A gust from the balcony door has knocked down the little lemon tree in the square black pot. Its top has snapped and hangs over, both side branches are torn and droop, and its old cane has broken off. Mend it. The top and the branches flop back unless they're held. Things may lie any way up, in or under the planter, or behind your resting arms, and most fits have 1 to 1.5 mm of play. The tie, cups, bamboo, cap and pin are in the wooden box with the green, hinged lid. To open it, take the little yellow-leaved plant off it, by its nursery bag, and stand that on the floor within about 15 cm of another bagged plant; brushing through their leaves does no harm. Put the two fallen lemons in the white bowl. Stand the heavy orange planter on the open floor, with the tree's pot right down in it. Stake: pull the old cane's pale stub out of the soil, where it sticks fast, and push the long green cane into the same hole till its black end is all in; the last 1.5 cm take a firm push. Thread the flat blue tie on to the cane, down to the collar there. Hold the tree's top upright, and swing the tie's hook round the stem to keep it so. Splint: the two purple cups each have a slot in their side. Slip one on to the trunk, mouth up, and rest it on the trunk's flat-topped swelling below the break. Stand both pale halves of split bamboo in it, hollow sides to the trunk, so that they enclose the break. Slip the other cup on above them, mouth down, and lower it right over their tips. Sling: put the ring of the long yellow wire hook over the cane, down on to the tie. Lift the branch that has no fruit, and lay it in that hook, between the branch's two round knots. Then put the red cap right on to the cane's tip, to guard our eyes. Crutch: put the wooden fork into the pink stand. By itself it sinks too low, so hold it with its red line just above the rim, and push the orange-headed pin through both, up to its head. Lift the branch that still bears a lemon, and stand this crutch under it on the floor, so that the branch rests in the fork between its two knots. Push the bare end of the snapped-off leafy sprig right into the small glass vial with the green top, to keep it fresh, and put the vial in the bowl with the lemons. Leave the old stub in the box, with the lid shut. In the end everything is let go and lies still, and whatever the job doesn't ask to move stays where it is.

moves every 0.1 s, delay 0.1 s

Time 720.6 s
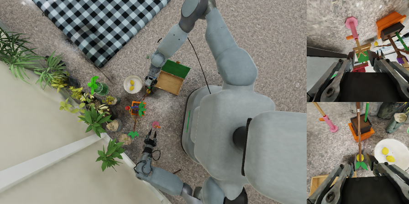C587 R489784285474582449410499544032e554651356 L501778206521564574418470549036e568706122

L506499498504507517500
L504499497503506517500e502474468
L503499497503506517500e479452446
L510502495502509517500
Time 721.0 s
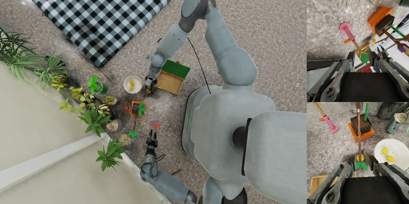C587 R489784285474582449410499544032e554651356 L501777205510564577433447552036e571698113

L513502498502509516500
L510501499502508516500
L508500499502507517500
L508500500501506517500
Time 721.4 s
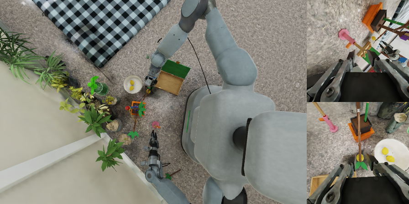C587 R489784285474582449410499544032e554651356 L503777204502563578456431557036e565685100

L506500499501506517500e497480487
L504499499501506518500e489477484
L507502498499507517500
L508500502500506517500
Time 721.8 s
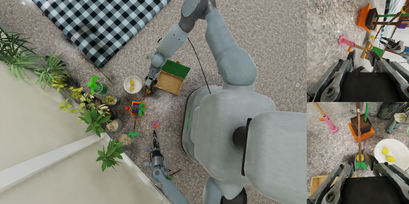C587 R489784285474582449410499544032e554651356 L503778203492562578481422560036e566678095

L507500501500506517500
L508501500499506517500e497489494
L506502500498506517500e496489494
L508502501498506517500
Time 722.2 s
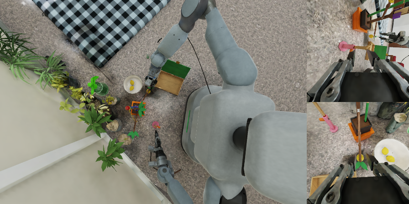C587 R489784285474582449410499544032e554651356 L505778204482559578507421561036e567675094

L505500502498506518500
L508502501497506517500
L506502501497505517500
L507502502497505517500
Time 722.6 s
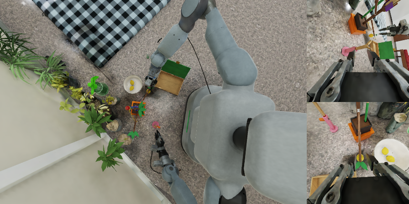C587 R489784285474582449410499544032e554651356 L506778204473557578533430563036e568674093

L507502503496505517500
L506504502495504517500
L505503503495504517500
L506504503495504516500
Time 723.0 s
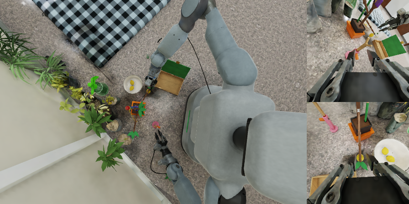C587 R489784285474582449410499544032e554651356 L507779205463553576555446564036e570675094

L505504502495504516500
L505504502494504516500e501505503
L505504502493504516500e501505503
L504503504493504517500
